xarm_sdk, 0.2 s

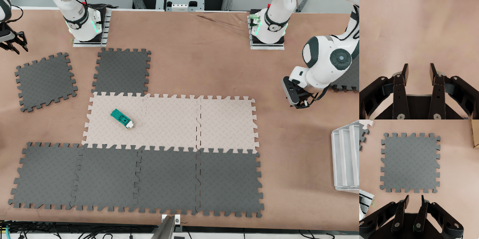R 187 -795 109, 12 4 -99, 39 -92 1, 41. L 447 560 92, -2 3 -100, -96 -27 1, 42. Camera 872 45 1041, -32 -2 -95, -2 100 -1
right.set_servo_cartesian([187.0, -795.3, 109.5, 179.6, -7.4, 22.7])
right.set_gripper_position(401)
left.set_servo_cartesian([446.8, 559.9, 92.2, 179.5, 1.6, -74.6])
left.set_gripper_position(409)

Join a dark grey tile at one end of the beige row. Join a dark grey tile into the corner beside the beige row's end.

right.set_gripper_position(403)
left.set_servo_cartesian([425.8, 602.0, 99.2, 180.6, 0.8, -69.1])
